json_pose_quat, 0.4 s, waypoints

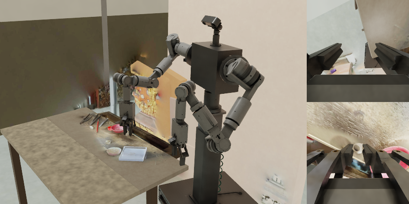R 496 -70 20, 0 0 -100, 76 -65 0, 23. L 395 466 103, 0 -3 -100, 0 -100 3, 74. Camera 941 1613 861, -32 -88 -34, -94 34 0
{"right": {"position": [0.496, -0.070, 0.020], "rotation": [0.001, 0.907, 0.421, -0.001], "gripper": 0.023}, "left": {"position": [0.395, 0.466, 0.103], "rotation": [0.015, 1.000, 0.000, 0.001], "gripper": 0.074}}

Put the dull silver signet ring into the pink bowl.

{"right": {"position": [0.497, -0.076, 0.053], "rotation": [0.001, 0.900, 0.436, -0.004], "gripper": 0.018}, "left": {"position": [0.396, 0.467, 0.105], "rotation": [0.015, 1.000, 0.001, 0.002]}}
